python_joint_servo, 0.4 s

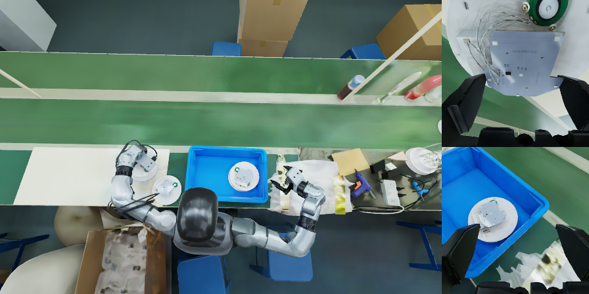R joints 25 -78 -51 3 50 22 78, 226 -303 228, 54 60 -59, 73 -68 -2, 82. L joints -101 86 -100 27 10 -32 -71, 282 363 132, 5 31 -95, -85 51 12, 76. Camera 50 -43 1041, 33 0 -94, 6 -100 2
right.servo_j([0.435, -1.354, -0.889, 0.057, 0.874, 0.376, 1.369])
right.gripper.move(0.082)
left.servo_j([-1.770, 1.504, -1.744, 0.479, 0.177, -0.552, -1.235])
left.gripper.move(0.076)

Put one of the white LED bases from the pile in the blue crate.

left.servo_j([-1.868, 1.485, -1.674, -0.115, 0.095, -0.010, -1.436])
left.gripper.move(0.062)
